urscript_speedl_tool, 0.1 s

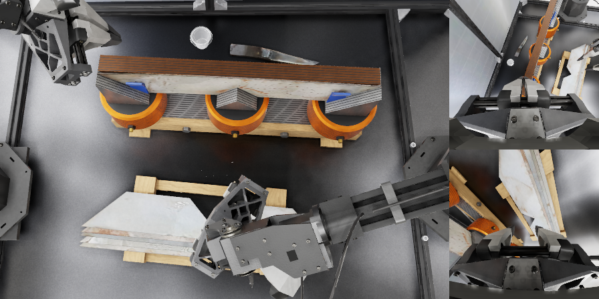R -8 690 70, -9 95 29, -54 20 -82, 55. L -176 541 323, 61 75 24, 28 8 -96, 0. Camera 805, -1 97 26, 100 1 0

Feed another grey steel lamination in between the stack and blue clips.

speedl(in_tool([-0.011, 0.052, 0.068, -0.20, 0.29, -0.69]), a=5) # right
rq_move(40) # right
speedl(in_tool([0.000, 0.000, 0.000, 0.00, 0.00, 0.00]), a=5) # left
rq_move(255) # left
